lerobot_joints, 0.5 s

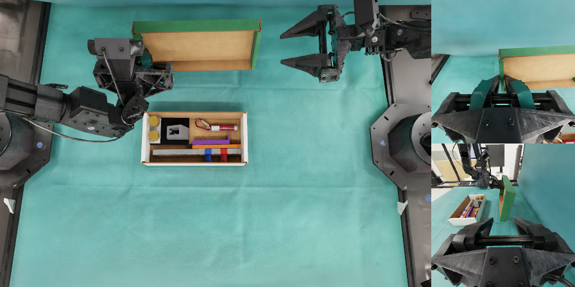R joints -58 5 59 -67 -63 25, 190 -151 119, 2 97 -25, 100 -2 0, 54. L joints 1 12 41 76 68 -143, 188 158 95, 90 -5 -44, -3 -100 5, 8. Camera -130 9 684, 20 -2 -98, 1 -100 2
{"right_j1.pos": -58.1, "right_j2.pos": 4.7, "right_j3.pos": 58.9, "right_j4.pos": -66.9, "right_j5.pos": -63.0, "right_j6.pos": 25.0, "right_grip.pos": 72, "left_j1.pos": 1.1, "left_j2.pos": 12.1, "left_j3.pos": 40.8, "left_j4.pos": 76.0, "left_j5.pos": 67.5, "left_j6.pos": -142.7, "left_grip.pos": 11}

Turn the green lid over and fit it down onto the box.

{"right_j1.pos": -58.1, "right_j2.pos": 4.7, "right_j3.pos": 58.9, "right_j4.pos": -66.9, "right_j5.pos": -63.0, "right_j6.pos": 25.1, "right_grip.pos": 74, "left_j1.pos": -2.5, "left_j2.pos": 17.7, "left_j3.pos": 41.9, "left_j4.pos": 81.9, "left_j5.pos": 77.1, "left_j6.pos": -149.6, "left_grip.pos": 0}
